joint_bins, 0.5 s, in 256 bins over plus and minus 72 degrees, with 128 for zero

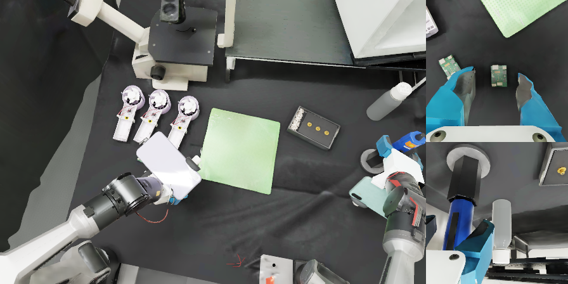R joints -27 69 -41 -1 24 -43, 337 -481 124, 61 -33 -72, 48 88 0, 67. L joints -41 72 -46 5 50 132, 216 95 16, 24 -22 -95, -67 -74 0, 46. Camera 58 -14 881, 33 2 -94, 7 -100 0

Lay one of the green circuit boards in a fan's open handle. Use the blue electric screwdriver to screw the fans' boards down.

128 128 128 128 128 128 133 128 128 128 128 128 128 92
